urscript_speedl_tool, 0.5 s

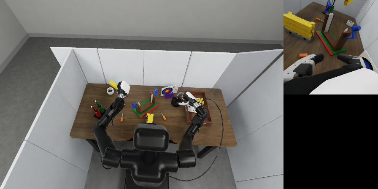R 293 1076 689, -90 44 6, -8 -31 95, 30, tips -5 116 183, -5 165 178, -14 122 115, -33 124 111, -52 127 109. L -187 1009 758, -49 68 55, 57 -23 79, 26, tips 9 120 180, 7 164 176, 17 124 115, 36 124 110, 55 128 108. Camera 1253, -1 82 57, 100 1 0

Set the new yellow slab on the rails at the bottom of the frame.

speedl(in_tool([0.170, 0.050, 0.117, 1.06, 0.54, 0.51]), a=5) # right
rq_move(101) # right
set_thumb([0.000, -0.024, 0.006]) # right
set_index([0.000, 0.019, 0.005]) # right
set_middle([0.000, 0.000, 0.000]) # right
set_ring([0.000, 0.000, 0.000]) # right
set_little([0.000, 0.000, 0.000]) # right
speedl(in_tool([-0.161, 0.112, -0.181, -0.90, 0.65, 0.48]), a=5) # left
rq_move(255) # left
set_thumb([0.000, 0.000, 0.000]) # left
set_index([0.000, 0.000, 0.000]) # left
set_middle([0.000, 0.000, 0.000]) # left
set_ring([0.000, 0.000, 0.000]) # left
set_little([0.000, 0.000, 0.000]) # left
